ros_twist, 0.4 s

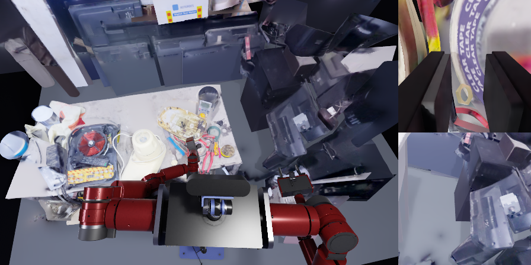R 286 -433 261, 93 2 -36, 13 -95 29, 78. L 509 93 42, 64 3 -77, -72 -32 -61, 17. Camera -85 47 1392, 46 1 -89, 3 -100 1

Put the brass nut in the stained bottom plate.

right_twist: {linear: {x: 0.000, y: 0.000, z: 0.000}, angular: {x: 0.00, y: 0.00, z: 0.00}}
right_gripper: {position: 0.077}
left_twist: {linear: {x: 0.001, y: 0.000, z: 0.001}, angular: {x: 0.00, y: 0.00, z: 0.00}}
left_gripper: {position: 0.006}
